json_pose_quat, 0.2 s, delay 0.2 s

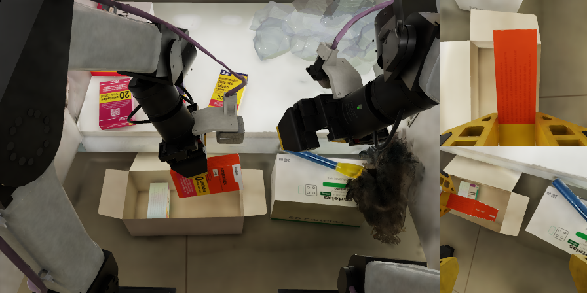R 230 -127 278, 24 42 -87, 35 -88 -33, 88. L 238 47 190, -14 -35 -92, -98 -8 18, 26. Camera -89 3 711, 57 2 -82, 2 -100 -1
{"right": {"position": [0.230, -0.127, 0.278], "rotation": [0.195, -0.957, -0.149, -0.158], "gripper": 0.088}, "left": {"position": [0.238, 0.047, 0.190], "rotation": [0.183, 0.733, -0.652, 0.065], "gripper": 0.026}}

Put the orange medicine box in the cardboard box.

{"right": {"position": [0.228, -0.126, 0.280], "rotation": [0.197, -0.957, -0.148, -0.153], "gripper": 0.089}, "left": {"position": [0.236, 0.053, 0.178], "rotation": [0.141, 0.724, -0.675, 0.010], "gripper": 0.023}}
